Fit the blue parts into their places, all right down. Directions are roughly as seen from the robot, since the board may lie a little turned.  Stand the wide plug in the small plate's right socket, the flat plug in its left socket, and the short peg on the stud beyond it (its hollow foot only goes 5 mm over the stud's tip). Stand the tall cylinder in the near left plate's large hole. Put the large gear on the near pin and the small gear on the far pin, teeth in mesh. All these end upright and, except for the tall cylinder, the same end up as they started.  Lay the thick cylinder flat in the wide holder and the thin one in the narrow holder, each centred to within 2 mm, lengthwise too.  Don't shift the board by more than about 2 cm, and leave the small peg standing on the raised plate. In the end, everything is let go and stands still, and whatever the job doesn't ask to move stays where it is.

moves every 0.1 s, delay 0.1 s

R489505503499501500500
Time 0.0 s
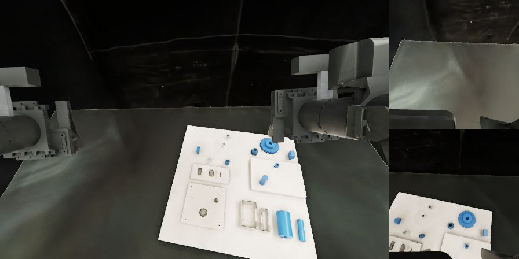C551 R552587319496570571600499506075 L426584310494569572600502506074

R479510507497502500500
R468517511495504500460
R465523515492508500460
R468527516490510500464
R469528515489513499485
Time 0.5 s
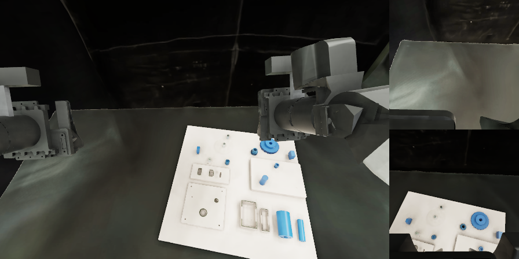C551 R538591322495573568600501507017 L426584310494569572600502506074

R470528513489514499506
R470529510487514499500
R471534505485514499500
R473536503483514498500
R473538501483513498500
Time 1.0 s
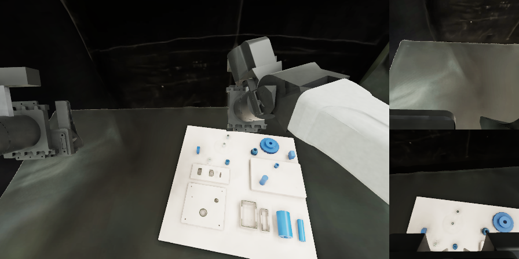C551 R523597330500579562600504495022 L426584310494569572600502506074

R472539500483512498500
R473540499483512497500
R473541498484511497500
R476542498486509497500
R481542495487508496500
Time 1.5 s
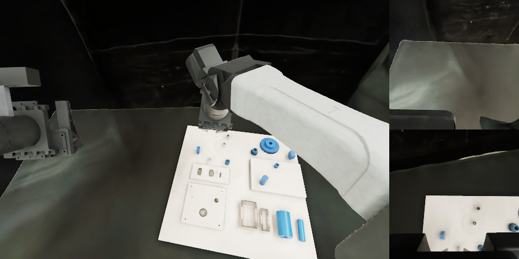C551 R508606335503585552599505485022 L426584310494569572600502506074

R486539495489506496500
R489535495490505495500
R493530495492504495500
R497528494493503495500
R501528493493503495500
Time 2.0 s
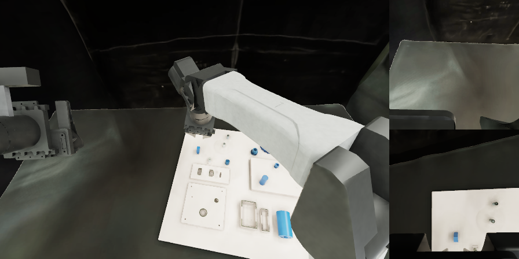C551 R501614336504588547598505481022 L426584310494569572600502506074

R502528493494502495500
R502530494494502495500
R502531494494501494500
R501533495495501494500
R501534495495501495500
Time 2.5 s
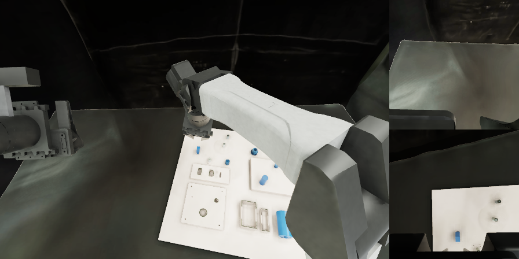C551 R500616335505589546598505480022 L426584310494569572600502506074

R502531495495501495500
R504529494495501495500
R505529494494501495500
R505528493494501495500
R505529493494501494500
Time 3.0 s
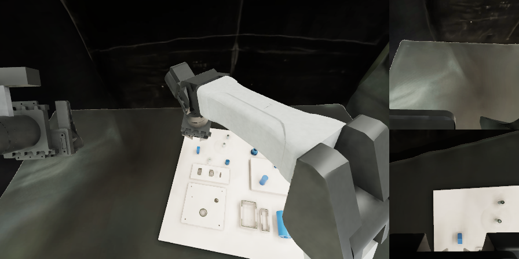C551 R499616336505588547598506480022 L426584310494569572600502506074

R505528493494501495500
R505525493495501495500
R504516494496501497500
R501504498
R500497500
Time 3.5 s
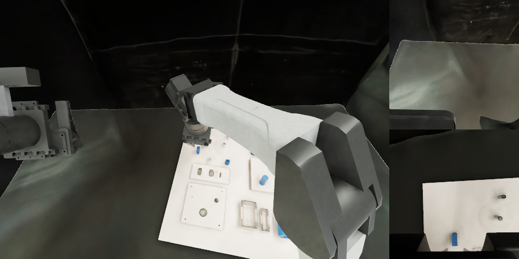C551 R501624334509591541598500478022 L426584310494569572600502506074

R500496501
R499496500
R499496500
R499496500
R500496500
R500497501
R500497501
R500497501
R500497501
R500497501
R500497500
R500497500
R500497501
R500497500
R500497500
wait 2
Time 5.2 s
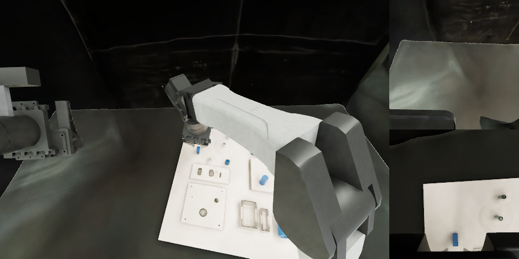C551 R500624334509590542598500478022 L426584310494569572600502506074

R501505501500498500500
R502510502
R502514503500497500500
R500514502500496500500
R501517502500496500500
R501519501499497500500
R501521501
R501521501
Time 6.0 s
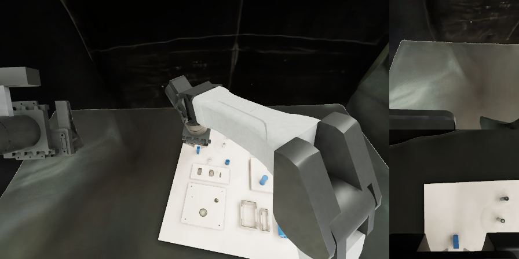C551 R500625335509590543598500480022 L426584310494569572600502506074

R501524501
R501523501
R501521500
R501519500
R502520500498498500500
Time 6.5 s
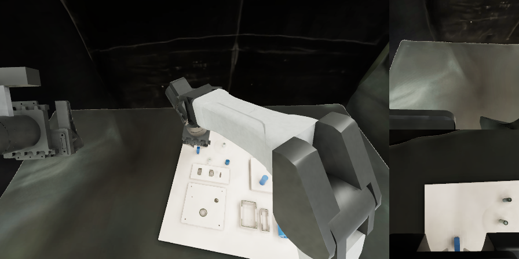C551 R500626335508589544598501480022 L426584310494569572600502506074

R502520499498498500500
R502520498498498500500
R502516499497498500500
R501510501
R500506502
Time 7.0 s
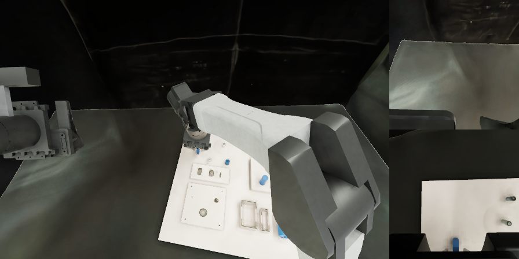C551 R501631335508590542598500482022 L426584310494569572600502506074

R500502501
hold
hold
hold
hold
R500500500500500500478
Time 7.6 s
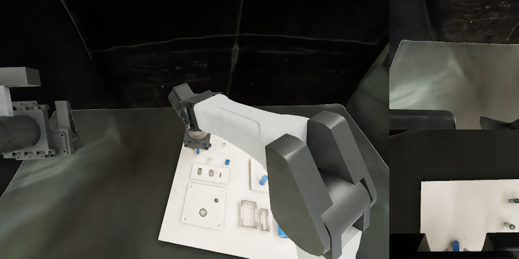C551 R500631335507590542598501482022 L426584310494569572600502506074

R500500500500500500478
R500500500500500500490
R500500500500500500494
R500494501501500501494
R499487502503500502494
R499479497502500500494
R499470493501500499494
R499468478497500494494
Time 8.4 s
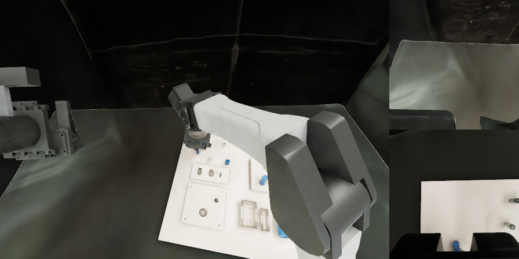C551 R501631335507591542598500482006 L426584310494569572600502506074

R499467467494500490494
R499471469495501490494
R500478466495501489494
R505484468495503489494
R507486471495503489494
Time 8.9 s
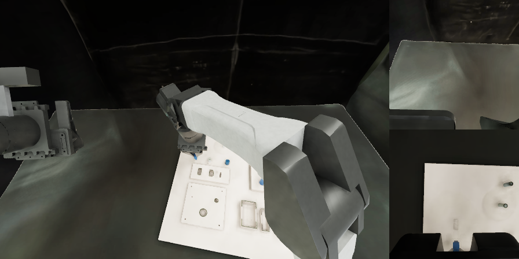C551 R499627325515593534598489486006 L426584310494569572600502506074

R506486476496503490494
R504486484499503492494
R504491489500502494494
R504496491500502495494
R503499492500502495494
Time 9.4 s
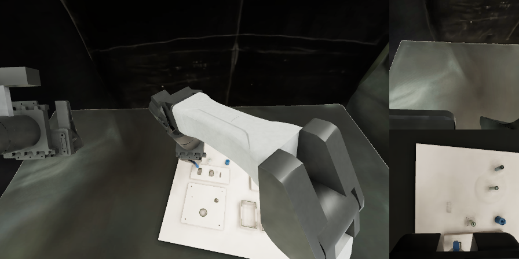C551 R500626320521593530597483486006 L426584310494569572600502506074

R503501491500502495494
R504504489499502494494
R504506488498501494494
R505506489498501494494
R506505490499501494494
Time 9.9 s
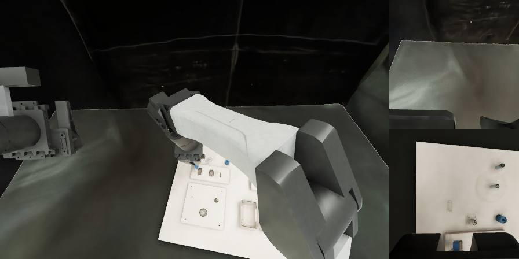C551 R499627319522593530597482486006 L426584310494569572600502506074

R506502491499502495494
R505501492500502495494
R504500493500502496494
R504500493500501496494
R504500494499501496494
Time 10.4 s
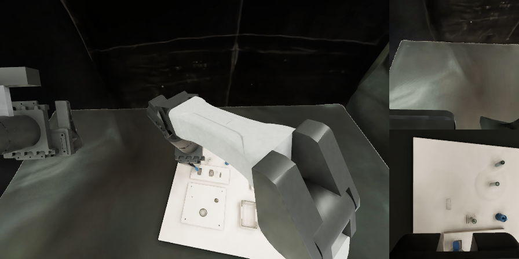C551 R499628318524592530597480485006 L426584310494569572600502506074

R504499495499501497494
R503498498
hold
hold
R499499502
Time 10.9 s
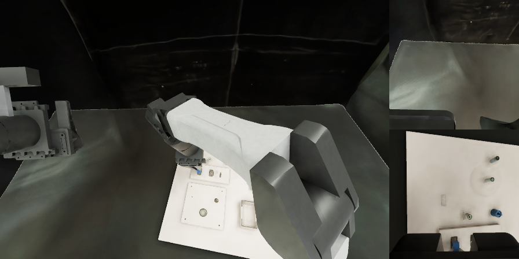C551 R501627316527592528596476484006 L426584310494569572600502506074

R498499502
R498499502
R498499502
R498499502
R498499502
R498499502
R498499502
R498499502
R498499502
R498499502
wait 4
R500503500
R500506499499500499494
R501508499
R501508499
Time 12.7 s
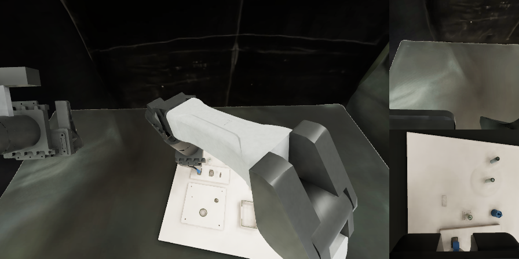C551 R501628316528592528596476484006 L426584310494569572600502506074

R500505499
R500503499
R500503499
R500503499
R500503499
R500503500
R500503499
R501503499
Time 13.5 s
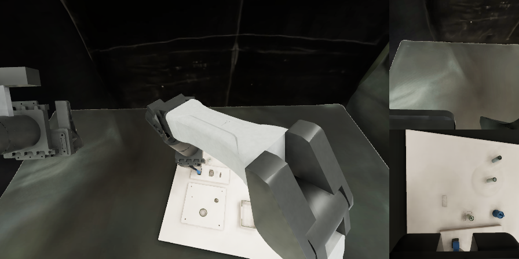C551 R501629316528592528596476484006 L426584310494569572600502506074

R501502498
R501501498
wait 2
R499501500
R497501501
R494501502
R491501503
R490501505
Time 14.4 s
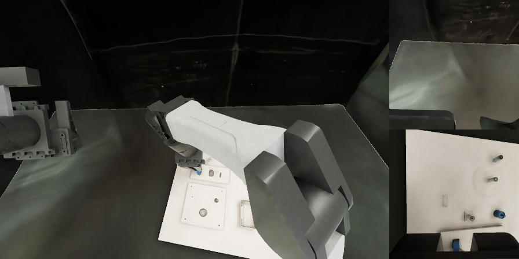C551 R500629316528592528596475485006 L426584310494569572600502506074

R490501505
R490498505
R490498506501500503494
R491498505501500504494
R491498505501500504494
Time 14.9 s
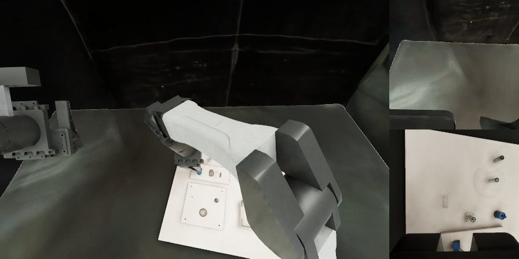C551 R501630317530591527595473485006 L426584310494569572600502506074

R492499505502500507494
R493499505502500511494
R494501504505500515494
R495501503507500518494
R496502501508500518494
R497503500509500516494
R498502499510499515494
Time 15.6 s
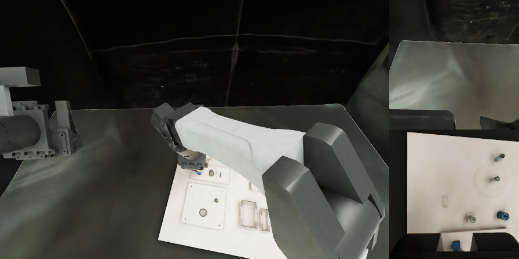C551 R501631316519591536598487483007 L426584310494569572600502506074

R498500499507499512494
R498500499503499508494
R498500499500499505494
R498500499499499505494
R498500499499499505494
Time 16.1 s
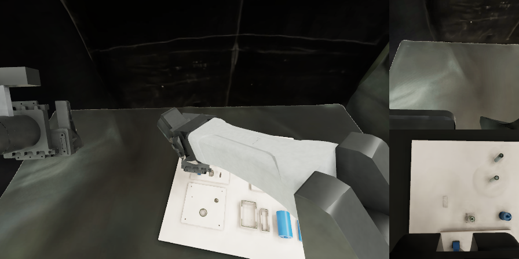C551 R501631316513590542598494483007 L426584310494569572600502506074

R498500499499499505494
R498500499499499505494
R498500499499499505494
R498500499499499504494
R499500500500500502514
R501499501500500500512
R501499501500500500511
R502499501
R501492502502500501500
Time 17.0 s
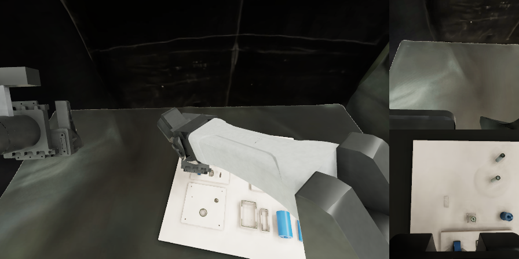C551 R501631316512590542598495483017 L426584310494569572600502506074

R501486503503500502500
R505476504503500502500
R510466506503499502500
R523463510503497502500
R536460515503495503500
R542461516503494503500
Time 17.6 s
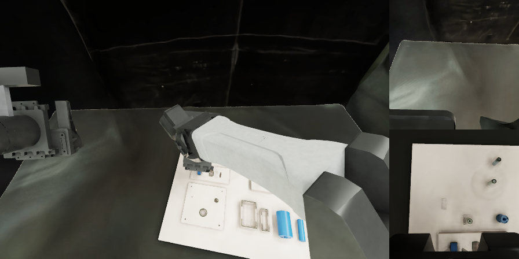C551 R504628318509590542599497484019 L426584310494569572600502506074

R549469515502491500511
R552479512501489499513
R546487508499487500507
R542490508500486501500
R540488512502485502500
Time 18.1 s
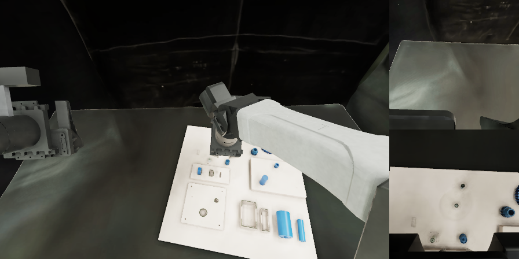C551 R523623324507591541599497490030 L426584310494569572600502506074

R539486513503485503500
R537486515504486503500
R533487513504487502500
R527488511504489502500
R522489509504490502500
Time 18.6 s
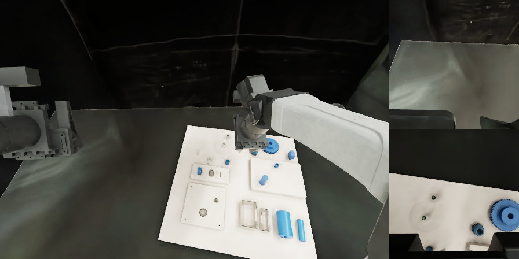C551 R539624329501591541600498501030 L426584310494569572600502506074

R517489507504492502500
R514491507504493501500
R511493506503495501500
R510495505503496501500
R510496505503497501500
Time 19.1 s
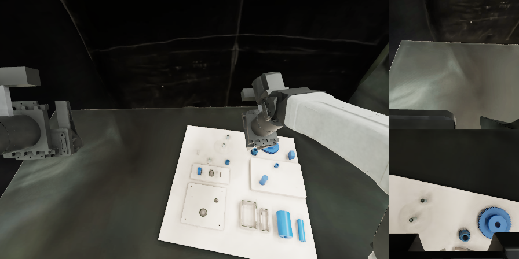C551 R544623331498591541600499506030 L426584310494569572600502506074

R511498505503498501500
R511499504502498501500
R510501503
R508501501
R505502500
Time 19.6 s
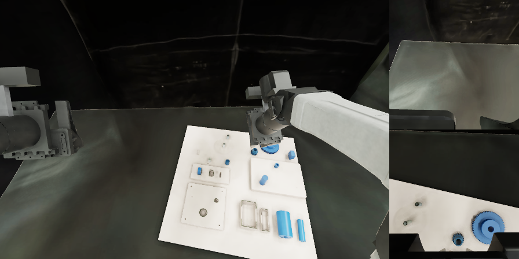C551 R546623333497590543600500507030 L426584310494569572600502506074

R504502499
R503502499
R503502499
R504502498
R504502498
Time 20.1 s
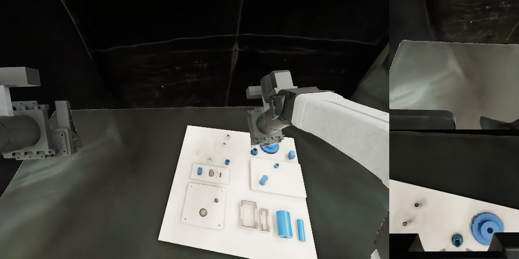C551 R547623333496590544600500508030 L426584310494569572600502506074

R503501499
R501500500
hold
hold
R499505502
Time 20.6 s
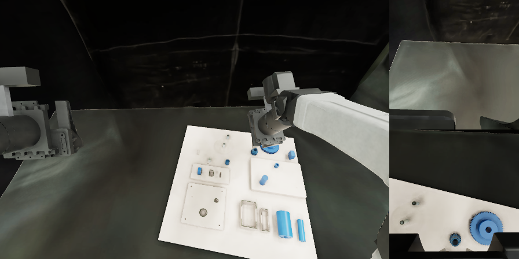C551 R548624333496590543600500509030 L426584310494569572600502506074

R499510503
R499514503
R499512502
R499511502
R499508503
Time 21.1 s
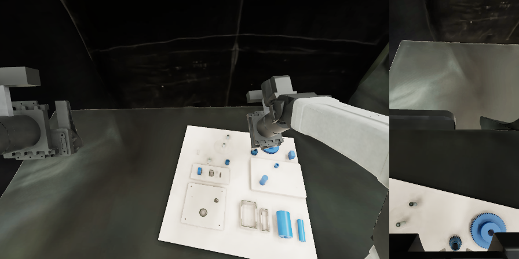C551 R547627333496590543600500509030 L426584310494569572600502506074

R499509503
R499511502
R499512502
R499509502
R499506502
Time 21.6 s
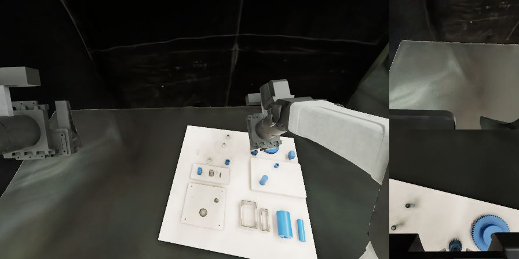C551 R547630334496590543600500509030 L426584310494569572600502506074

R499503501
R499502501
R499502500
R499502500
R499502500
R499502499
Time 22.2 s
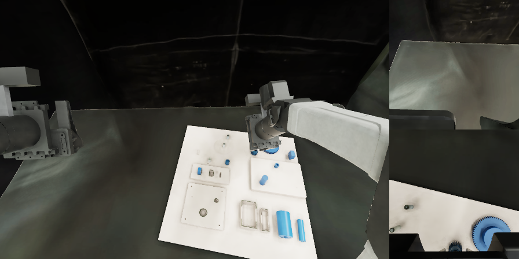C551 R547631334496590544600500509030 L426584310494569572600502506074

hold
hold
hold
R500500500500500500471
R501500500500500500471
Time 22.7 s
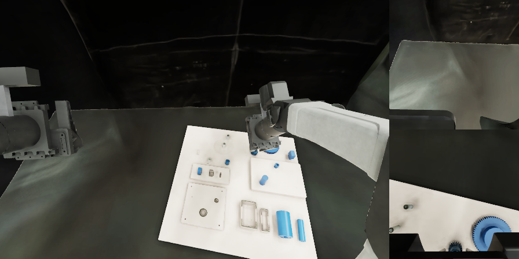C551 R547631334496590543600500509017 L426584310494569572600502506074

R500500500500500500484
R500500500500500500489
R500493501502500500489
R500486503504500500489
R496477505504499500490
R493468507505499500490
R482465515507496501490
R470462523510493501490
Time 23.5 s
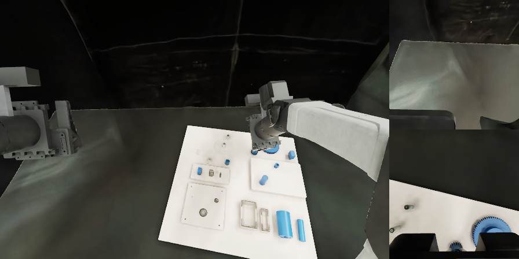C551 R546629336495589544600501509012 L426584310494569572600502506074

R467466524510493501490
R468476522509493501490
R473484521508494501490
R477490521507495501490
R479491522507496501490
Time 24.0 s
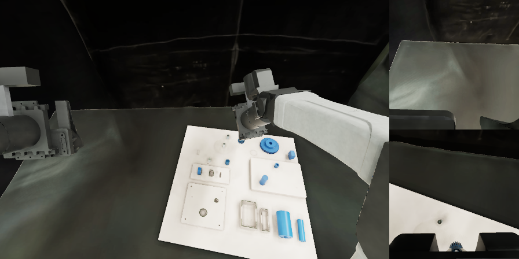C551 R535624341489585551598501520012 L426584310494569572600502506074

R481488522507496502490
R487485519507497502490
R489487518507498501490
R490490516506498501490
R489493515506498501490
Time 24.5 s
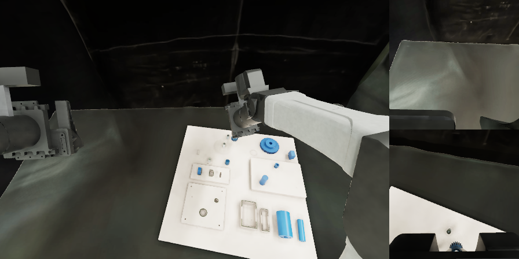C551 R531625345487584553597501522012 L426584310494569572600502506074

R489494515505498501490
R489493515505499501490
R490494514505499501490
R491491513505499501490
R493489512505499501490
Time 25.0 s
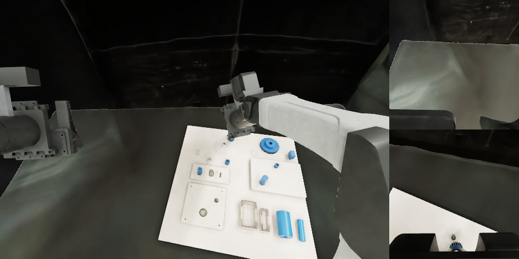C551 R528627346486583553597501524012 L426584310494569572600502506074

R495488511505500501490
R495489510504500501490
R496489510504500501490
R496489510504500501490
R496489509504500501490
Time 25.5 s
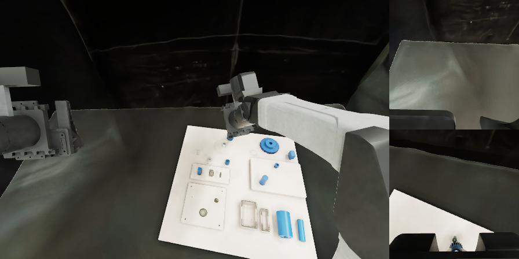C551 R528627347486583554597501524012 L426584310494569572600502506074

R496490508503500501490
R498495504
hold
R501503498
R501503498
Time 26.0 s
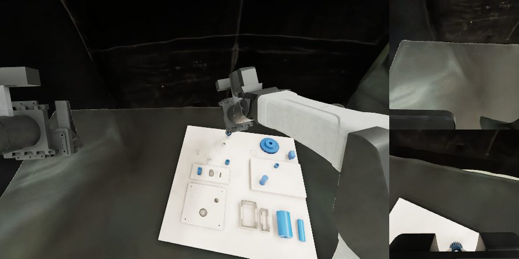C551 R527624349485580557597501525012 L426584310494569572600502506074

R501503497
R501502498
R501501498
R501501498
R501501498
R501501498
R501501498
R501501498
R501501498
R501501498
R501501498
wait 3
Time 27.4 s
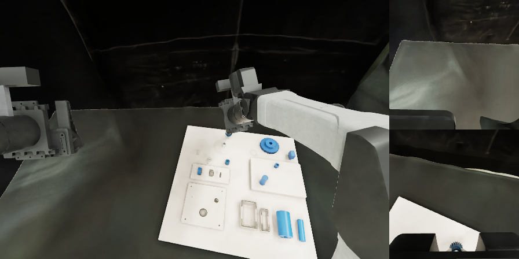C551 R527624349485581557597501524012 L426584310494569572600502506074

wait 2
R500503500
R500506500499500499490
R500509499
R500508499
R500505500
R500502500
R500502500
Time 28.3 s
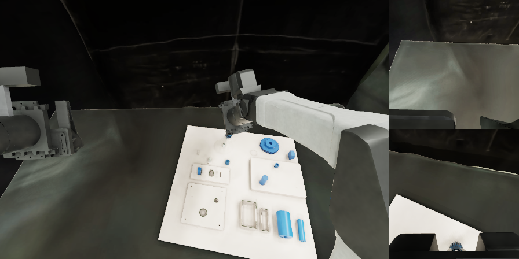C551 R527626349485582555597501524012 L426584310494569572600502506074

R500502500
R500502500
R500502500
R500502500
R500502500
R500502500
R500502500
R500502500
R500502500
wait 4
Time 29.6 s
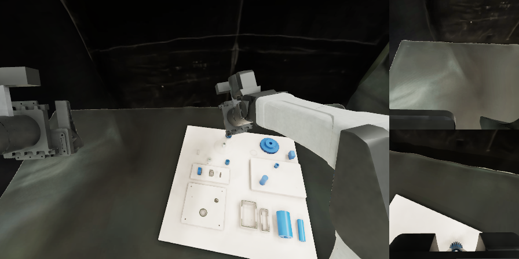C551 R527627349485582556597501524012 L426584310494569572600502506074

hold
R500501500
R500501501
R500501502
R500501503
R500501504
R500500504
R500499503496500499490
R499498503493500498490
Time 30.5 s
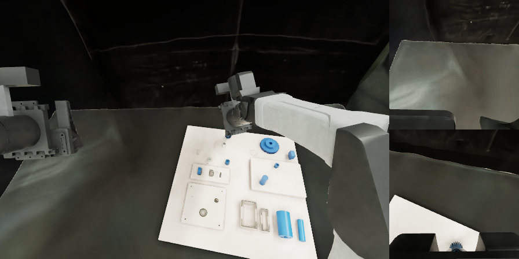C551 R527628349486582555597501524012 L426584310494569572600502507074

R500498502489500497490
R500498501487500497490
R501499499490500498490
R501499498493500499490
R501499498496500499490
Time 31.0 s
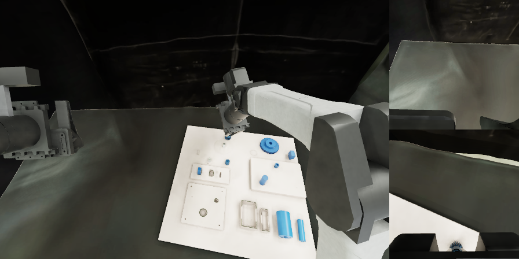C551 R527631350488589544597501524012 L426584310494569572600502507074

R500500499
R501501499
hold
hold
hold
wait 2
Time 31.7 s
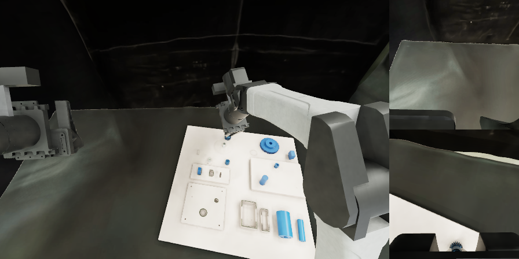C551 R527631350489589543597501524012 L426584310494569572600502507074

hold
hold
hold
hold
R500500500500500500514
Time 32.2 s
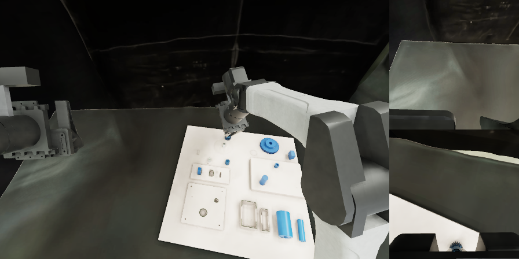C551 R527631350489590543597501524012 L426584310494569572600502507074

R500500500500500500512
R500500500500500500512
R500497501
R499487503503500501500
R499480505505500501500
